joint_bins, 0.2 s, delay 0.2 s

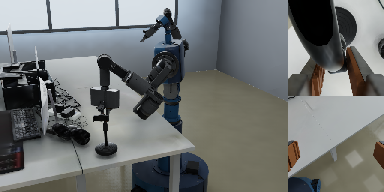R joints -105 6 115 -81 112 23, 326 -490 380, 71 1 -70, -1 -100 -3, 68. L joints -44 -13 -89 105 -125 117, 234 684 199, 1 7 -100, 99 -10 0, 17. Base. Head 24 41. Camera -263 1974 818, 21 -91 -34, -97 -23 0

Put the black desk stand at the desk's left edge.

128 128 128 128 128 128 255 133 134 137 128 133 130 0 128 128 128 128 128
